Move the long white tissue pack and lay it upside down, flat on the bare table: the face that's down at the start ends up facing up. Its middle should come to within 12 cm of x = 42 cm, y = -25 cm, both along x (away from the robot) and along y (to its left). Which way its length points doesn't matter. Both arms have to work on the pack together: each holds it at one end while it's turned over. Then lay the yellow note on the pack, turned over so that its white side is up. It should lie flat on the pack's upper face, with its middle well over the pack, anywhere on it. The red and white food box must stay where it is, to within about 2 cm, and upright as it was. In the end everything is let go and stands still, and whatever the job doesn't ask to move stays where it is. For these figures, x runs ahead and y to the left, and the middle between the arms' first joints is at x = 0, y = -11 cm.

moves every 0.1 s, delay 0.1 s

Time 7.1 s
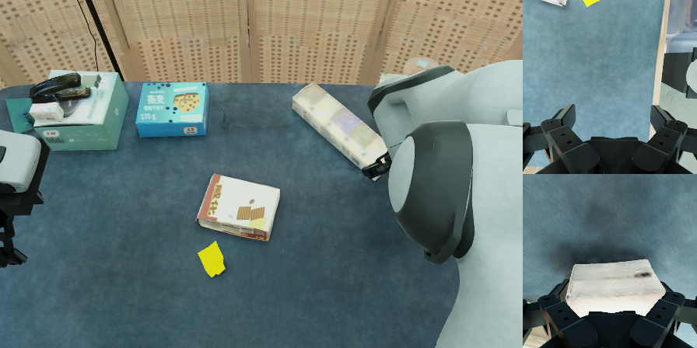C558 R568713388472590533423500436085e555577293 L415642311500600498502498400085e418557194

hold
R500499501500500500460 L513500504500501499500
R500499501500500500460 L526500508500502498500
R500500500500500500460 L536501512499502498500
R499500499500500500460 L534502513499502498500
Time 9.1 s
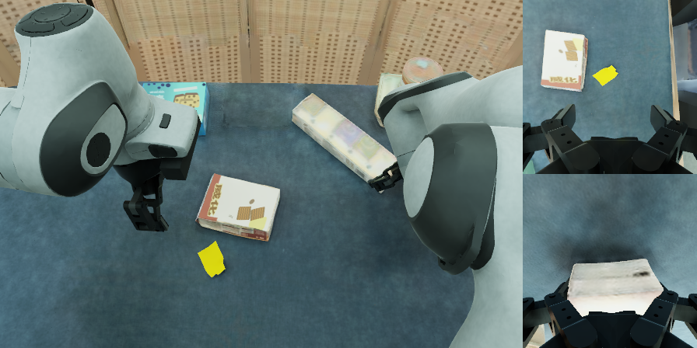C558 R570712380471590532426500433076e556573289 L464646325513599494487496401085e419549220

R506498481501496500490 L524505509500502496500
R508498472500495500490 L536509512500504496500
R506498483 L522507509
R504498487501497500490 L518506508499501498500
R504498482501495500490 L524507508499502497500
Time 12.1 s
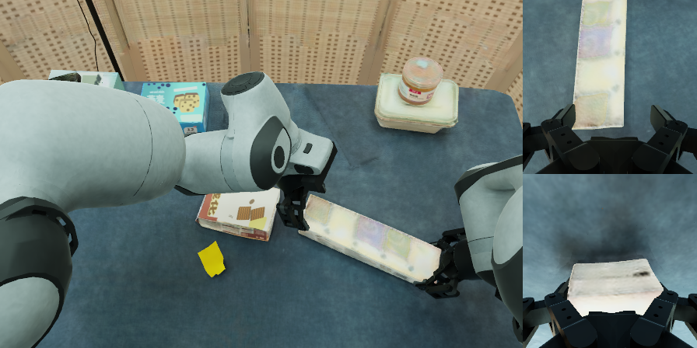C558 R582712323461590519456500410076e562558266 L526691344540590481458500409085e442569279

R503500496500499500490 L506516503
R501500497 L505510503
R502499499 L503506502
R502499498 L503507502
R502499497 L503508502
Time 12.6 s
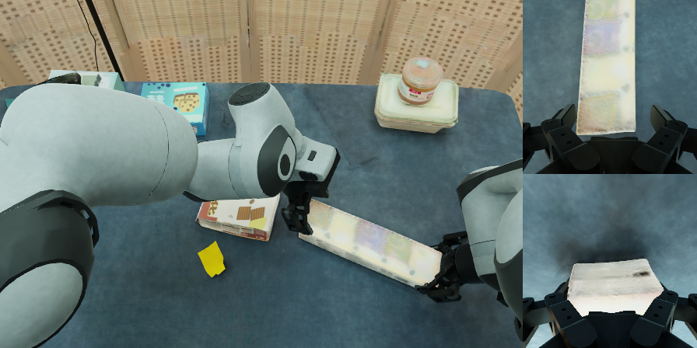C558 R583712321460590519457500410076e562558266 L529697344540590481458500409085e444573282

R502499497500499500490 L503508503
R501500497 L503507502
R501500498 L502504502
L501502501
hold
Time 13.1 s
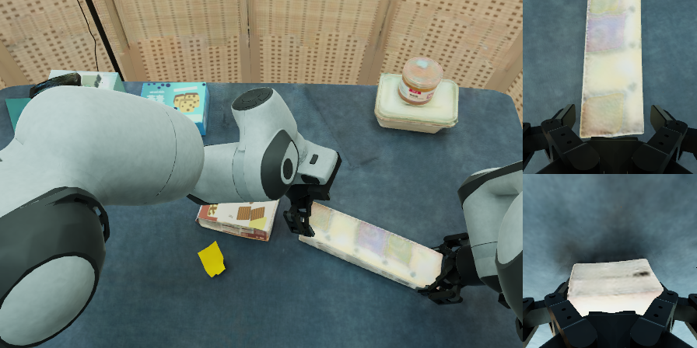C558 R583712320460590518457500410076e563558265 L530700345540590481458500409085e445575283

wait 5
L500502500
L500503500
L500505500
L500506500
L500507500
L501507500
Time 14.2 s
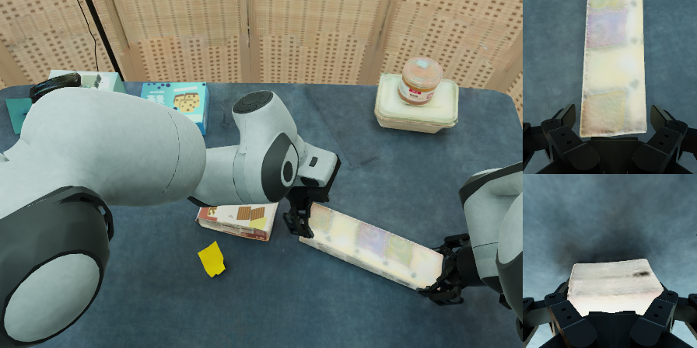C558 R583712320460590518458500409076e563558265 L529702345540590482458500409085e445576284

L501507500
L501507501
L500506501
L500505501
L500506500
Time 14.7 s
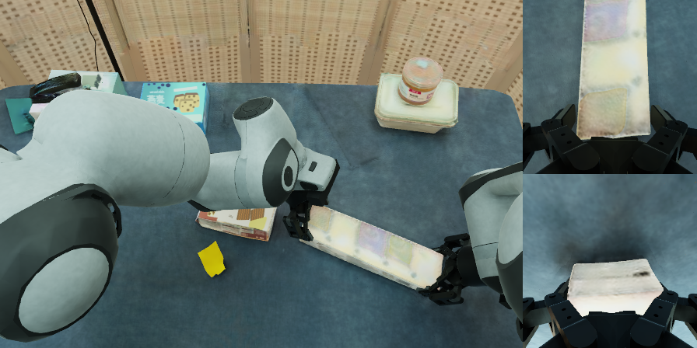C558 R583712320460590518458500409076e563558265 L530706345539590482458500409085e446578286

L501507500
L501507500
L501506500
L501505500
L501506500
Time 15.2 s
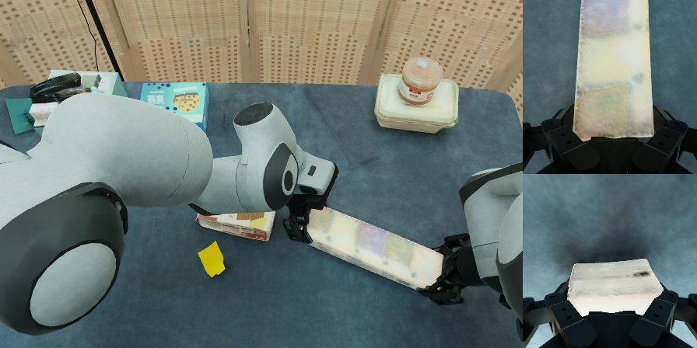C558 R583712320460590518458500409076e563558265 L529709345539590482458500409085e446580287

L501507500
L501507500
L501506500
L501503500
hold
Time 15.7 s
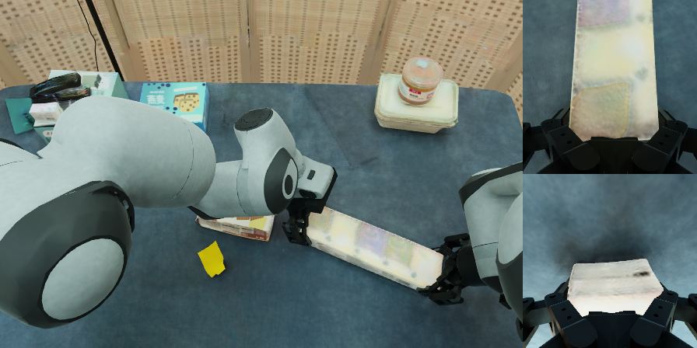C558 R583712320460590518458500409076e563558265 L529713345539590482458500409085e447581289

hold
hold
L501498500500500500460
L500497500500500500460
L500498500500500500460
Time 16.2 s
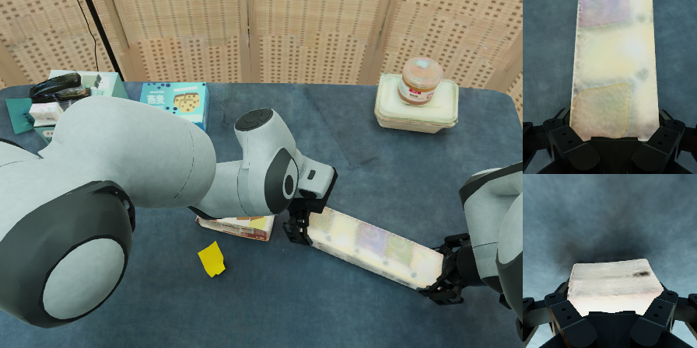C558 R583712320460590518458500409076e563558265 L530713345539590482458500409078e447582289

L500499499500500500460
R499499500 L500499499500500500460
L500498499500500500460
R498489500502499503490 L500488499498500496490
R498479500503499507490 L501479498497500493490
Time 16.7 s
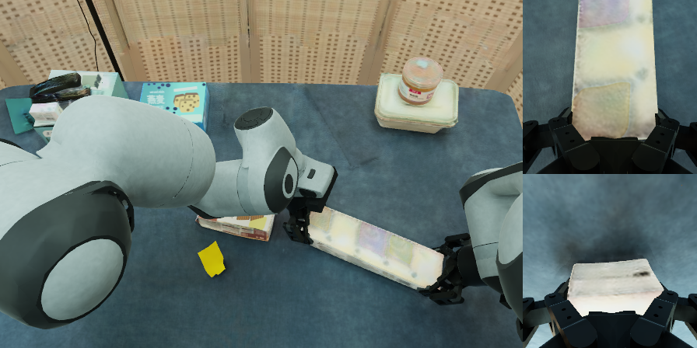C558 R583712320460590519458500409076e562558264 L530712345540590482458500409075e446581288

R494465498506499513490 L498465494494499487490
R492460495507498516490 L496458490493498484490
R487460492507498517490 L491457485492498482490
R485463491507497516460 L488461483492497483490
R483467489507496516460 L485465480493497483490
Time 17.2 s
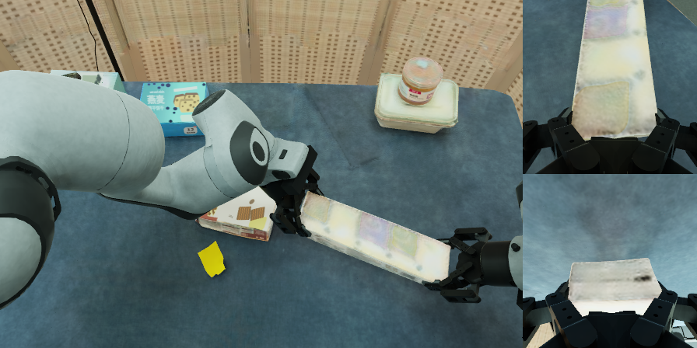C558 R580695319441577526459499409075e561554254 L527696342558577475459500409075e434574287

R481469488507496517460 L484467477493496483490
R480472487507496517490 L483469476493496483490
R480473487507496516490 L483471476493496483490
R481476488507497516460 L483474478494497482490
R481478488507497517460 L484475478494497482490
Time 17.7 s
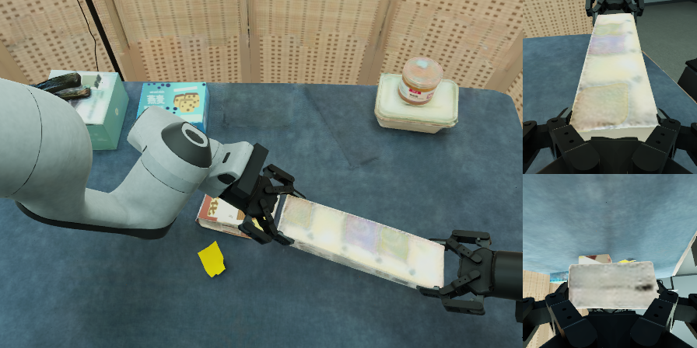C558 R568678312418550529466499406076e561552249 L516679331581550471466500406076e420565278

R483482489506497517460 L486478481494497482490
R485484491506497517490 L488480483494497483490
R489486495506498517490 L493484488495498483490
R492488496506499518490 L496486491495499482490
R497493499506499518490 L501490496495499481490
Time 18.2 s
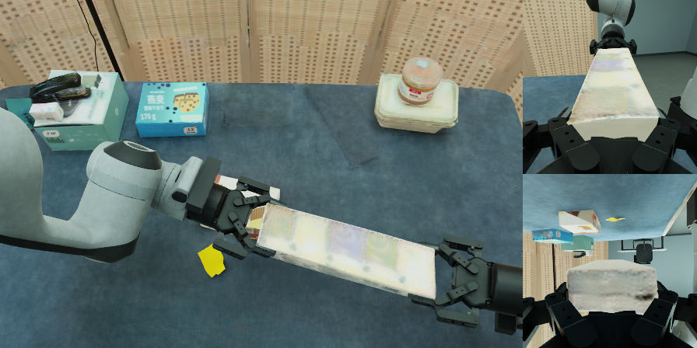C558 R561668307406520529470499405075e568555253 L509669323594520471470500404075e412563276

R498495501506500518490 L502492500495500481490
R499498502485501515490 L503495502479499495490
R499499501465501513490 L502496502463500507490
R499496501455500512490 L503496501455500514490
R499498501450500514490 L503498501450500515490
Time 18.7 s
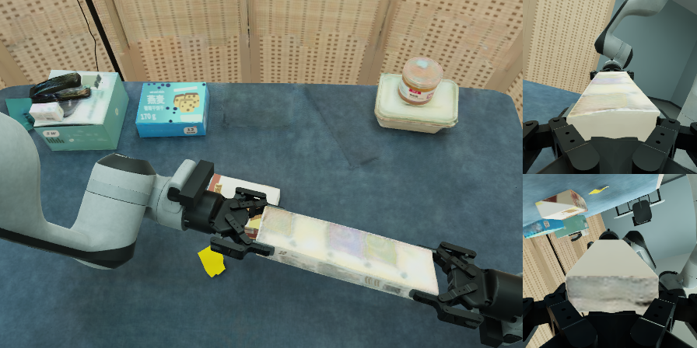C558 R560667307404500530473462412076e577562261 L508667322596499471473462411075e406570284

R499502500451500513490 L502501500452500514490
R498502501471500508490 L502500501470500509490
R499500501470500509490 L502499501469500509490
R499501500454500513490 L502499500454500514490
R499501500452500514490 L502499500452500514490
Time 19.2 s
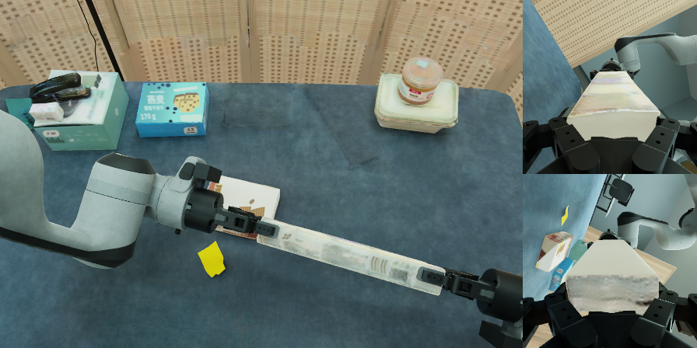C558 R560667307404500530489406466076e575561262 L508667322596500471489407466075e408569283

R499500501471500508490 L502499501470500509490
R499500501470500509490 L502499501469500509490
R499501501454500513490 L502500500456500512490
R499500501472500508490 L502499500471500508490
R499499501471500508490 L502498501470500508490
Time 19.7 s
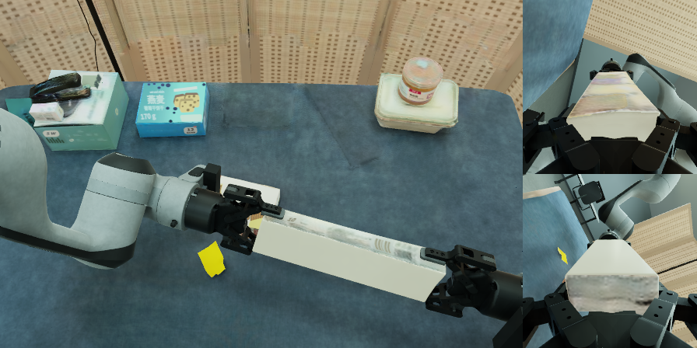C558 R560667307404500529511407536076e575562263 L508667322596500471511407536075e410569283

R499500500454500513490 L502498500456500512490
R499500501472500508490 L502498500471500508490
R499500501471500509490 L502497500470500508490
R499501500454500513490 L502499500456500512490
R499500501472500508490 L503498500471500508490
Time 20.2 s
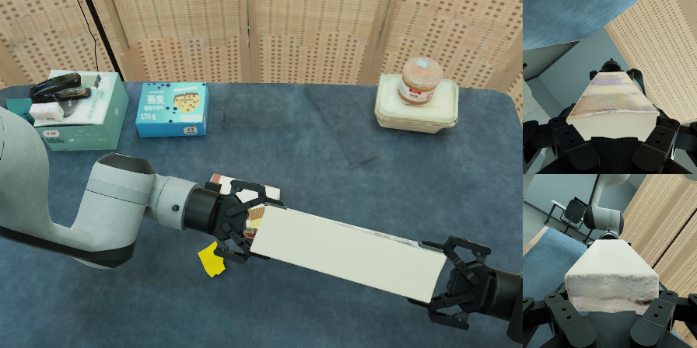C558 R560667307404501529525453585076e574562264 L508667322596500471525453584075e411568283

R499499502476500507490 L503497501475500507490
R499500500464500511490 L502498500463500510490
R499501500478500507490 L502498500477500506490
R499500501496500501490 L502498501496500501490
L502498501
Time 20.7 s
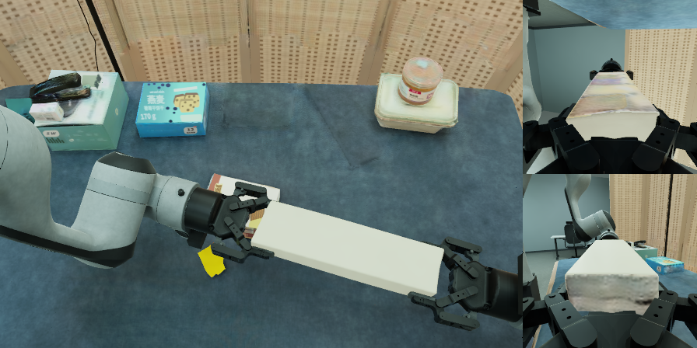C558 R560666307404500529529501596076e573562265 L508667322596500471529500596075e413568282

L502498500
L502499500
R499502500 L502499500
R499502500 L502499500
R499502500 L502499500
R499505500499500496490 L502502500501500504490
R499509501498499491490 L502506499502499509490
R500516503496497485490 L501514496504496515490
R501519505496494482490 L500519493504494518490
R502524507496492482490 L500525491504492518490
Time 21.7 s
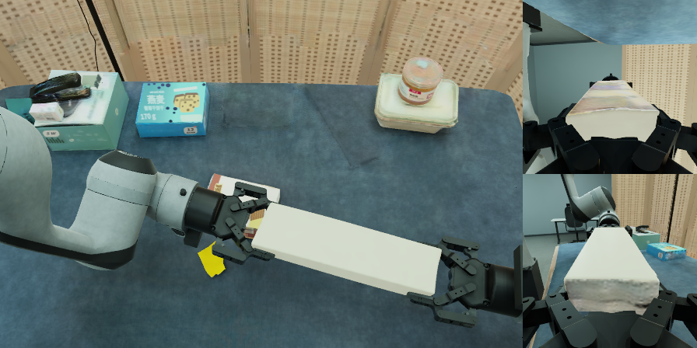C558 R561671308405516525526500597075e569559263 L508671322596515475526500597076e416564277

R503526508496492483490 L501525492503491517490
R503528508497491483490 L501527491502491517490
R503528509498491483490 L501527491502490517490
R502530509499491483490 L502529491502490518490
R502532508499491483490 L502531491501491518490
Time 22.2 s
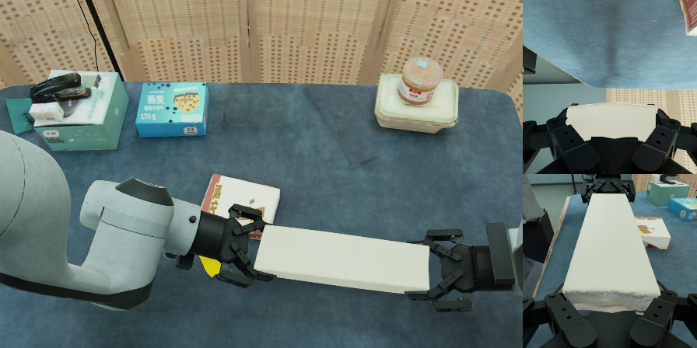C558 R562683311410543510512500599075e564558264 L507683318590542489512500599076e423557267

R501536507499492482490 L504533493500493518490
R500537506499493482490 L505532494500495517490
R497522504500496490490 L504522496500497512490
R497517501500499494490 L505517499500499507490
R497517501500500495490 L506515501500500505490
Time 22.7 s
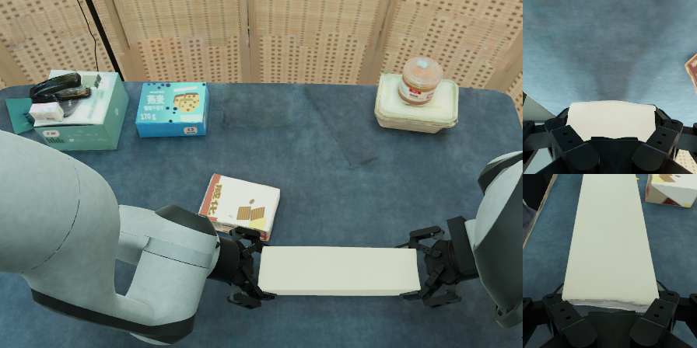C558 R565700315426568499498500600076e560559268 L506699314574567501499500600076e429559268

R496522501500500493490e491505513 L505520501500500507490
R495518502500499495490e491505513 L504516501500500506490
R496512502500500496490 L505510501500500504490
R497507501 L506505500
R496507501 L506505500
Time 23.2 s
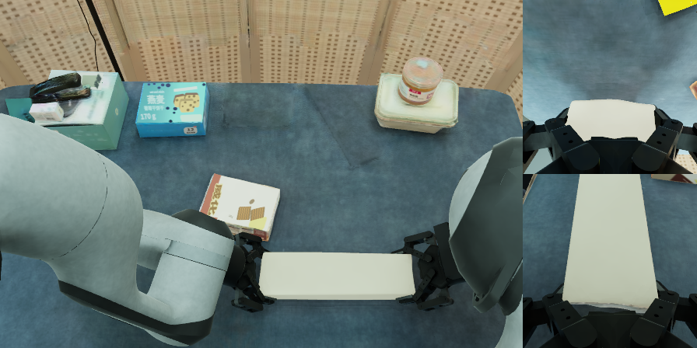C558 R565708315433574498498500600076e558561273 L506707314567574501498500600076e432563274

R495507502 L505505501
R495508502 L506507501
R496508502 L506506502
R495507502 L506506501
R495506502 L506504501
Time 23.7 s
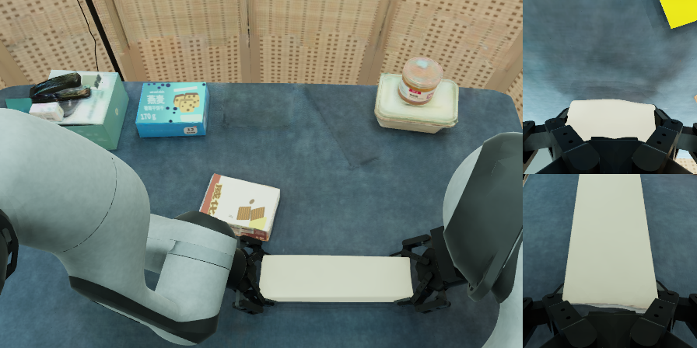C558 R565712315434575498498500600076e558563275 L506711314566575501498500600076e432565277

R496503502 L506501501
R496500502 L506498501
R496499501 L506498501
R496499501 L506498501
R495499501 L506498501
R495499501 L506498501
R495499501 L506498501
R495499501 L506498501
R495499501500500501514 L506498501500500499514
R495499501500500501509 L506498501500500499509
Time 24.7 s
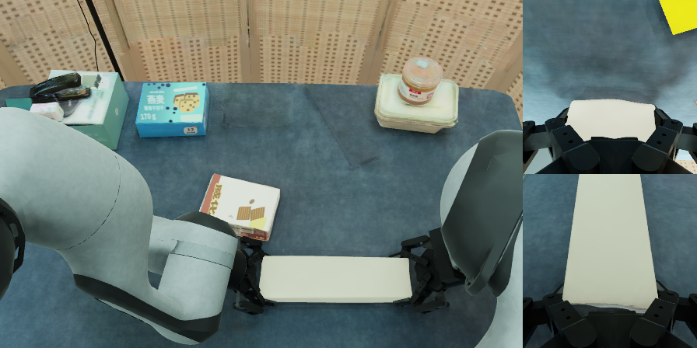C558 R565713315434575498498500600076e558563277 L506712314566575501498500600076e433566278

R495499501500500501509 L506498501500500499509
R496499501500500501509 L506498500500500499506
L503499500
R502500502
R502500501 L498501501
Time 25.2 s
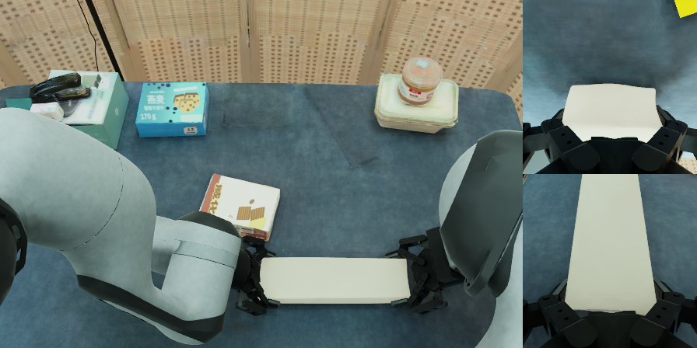C558 R564712315433574498498500600085e558563277 L508712314567574501498500600085e433566278

hold
hold
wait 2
R515486501 L485486499
R530472501 L470472499
R533466501 L469457497
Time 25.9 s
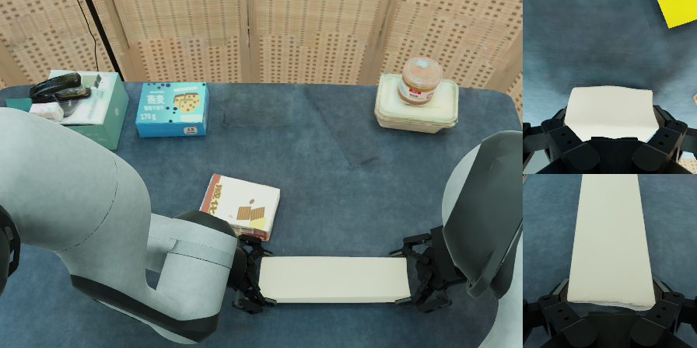C558 R568710315434575499498500600085e558563275 L504709315567575501498500600085e432564275

R523472499 L481455495
R513479499 L496475495513516501500
R513476500 L499493497528532501500
R509483499 L499505499531535500500
R502495497 L500503501531534500500
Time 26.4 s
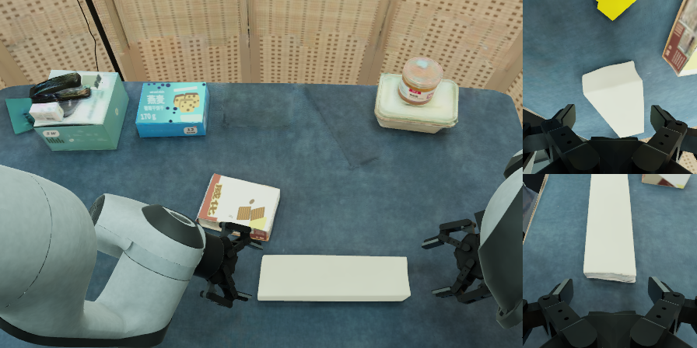C558 R579695316433575499498499600085e560558267 L497696313566575501529473592085e429554257

R497504498 L501498501532534501500
R499503500 L501499499532535501500
L499500500532534501500
L499500500531534501500
Re495501504 L500500499531535501500
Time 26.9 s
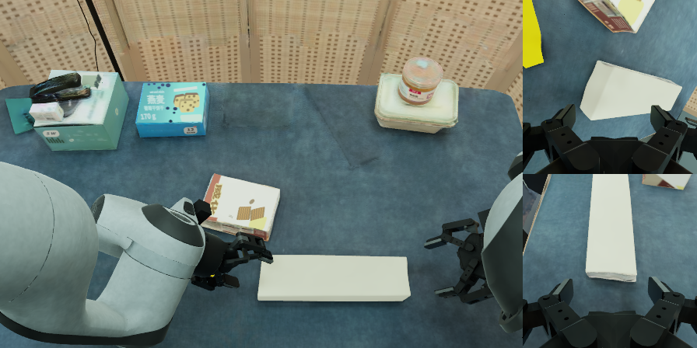C558 R579695316433575499498500600085e560558266 L497696314566575501571437532085e429554258

Re495501505 L501500499531535501500
L497499508520524506488
L494499517510512511488
L492498520507510515480
L490500516506511514489
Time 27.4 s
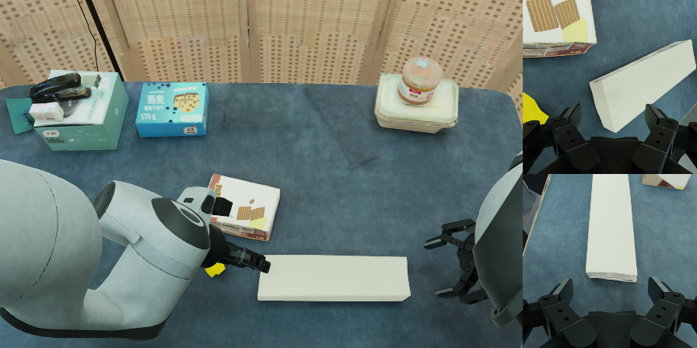C558 R579695315433574499498500600085e559558267 L495695319558581501576446463073e430554257

L484503512505512514480
L482503512505512514489
L481504509505512515480
L481505506504512515489
L480507502503512515484
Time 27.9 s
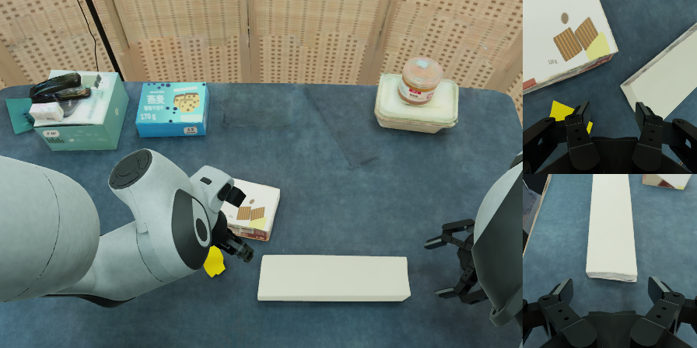C558 R579695315433574498498500600085e559558267 L487697325535594501575472440048e430555258

Re495501504 L479508501503512515492
Re495501504 L484511496502511513494
L489511494501509511500
L492509494500507509500
L495504498500504505500
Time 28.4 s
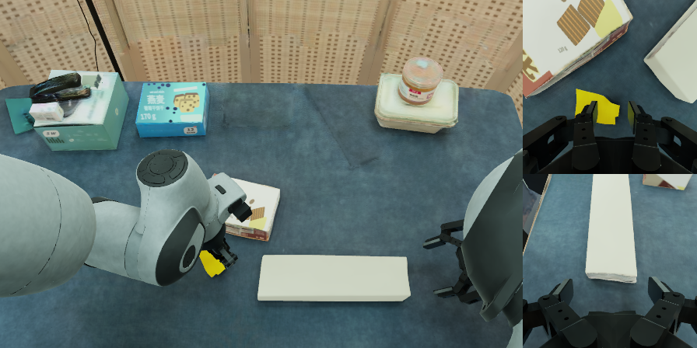C558 R579695316433574498498500600085e558558268 L479701325515599500566490425036e431555259

L498503498500503504500
L499505496500504504500
L499506494500505506500
L499505495500505505500
L498504496500504505500
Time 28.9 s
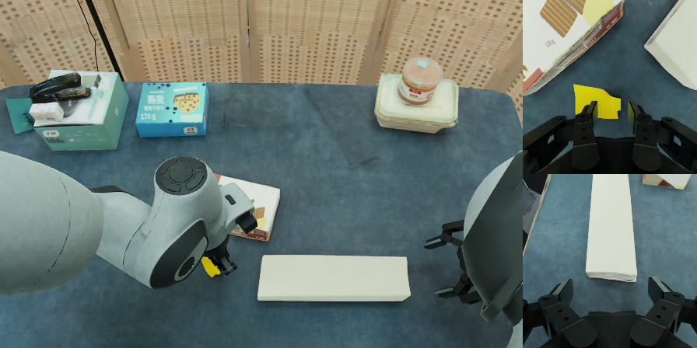C558 R579695315433575498498500600085e557558268 L478704322505600500559497419036e432556260

Re495501504 L498504496500503504500
Re495501504 L499503498500501503500
hold
hold
hold
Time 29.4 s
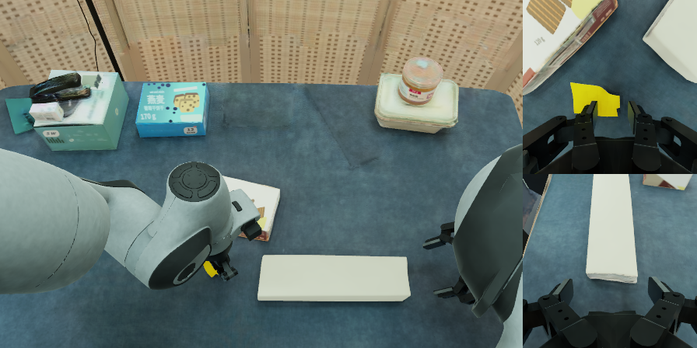C558 R579695315433574498498500600085e556559269 L477706321500600500556500417036e433556261

hold
hold
hold
hold
hold
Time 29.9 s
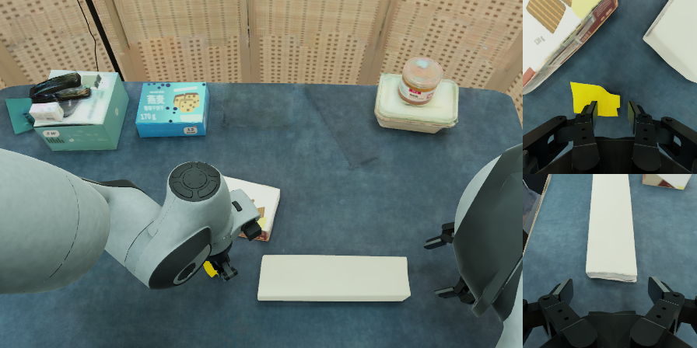C558 R579695315433575498498500600085e556559269 L477706321500600500556500417036e433556261

L500502500
L499505500
L499507500500501500500
L500507501
L501507501
L500506501
